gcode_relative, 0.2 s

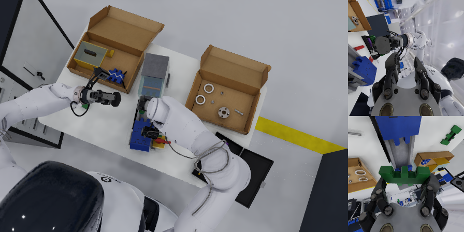R 458 22 187, 21 38 -90, -16 92 35, 94. L 415 143 281, 20 -94 29, -19 25 95, 38. Camera 174 -186 1321, 24 9 -97, 36 -93 1

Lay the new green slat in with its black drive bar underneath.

T1 G91 G1 X2.0 Y3.4 Z-18.7 A-10.4 B-1.6 C-0.1 S74.1
T2 G91 G1 X0.9 Y7.1 Z-3.3 A-6.6 B9.8 C0.5 S38.6
